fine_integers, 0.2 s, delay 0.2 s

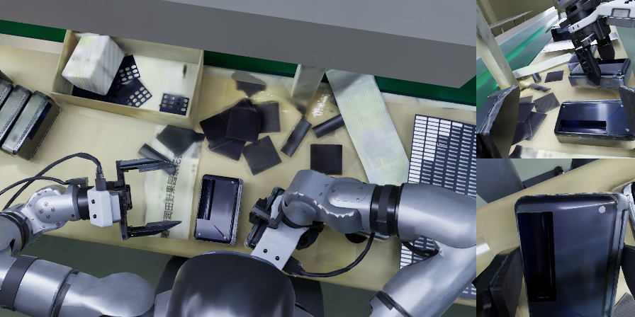R 146 -40 49, -26 17 -95, 36 93 7, 70. L 170 125 130, 27 -96 -2, -93 -26 -25, 79. Camera 94 12 935, 18 3 -98, 16 -99 0
14603,-3958,4889,-5065,-28032,-1742,7029,17006,12469,12991,13171,-12940,15728,7880

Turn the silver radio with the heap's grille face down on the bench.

14904,-4527,3892,-5210,-28634,-807,5828,17003,12483,13107,13157,-13023,15755,7980
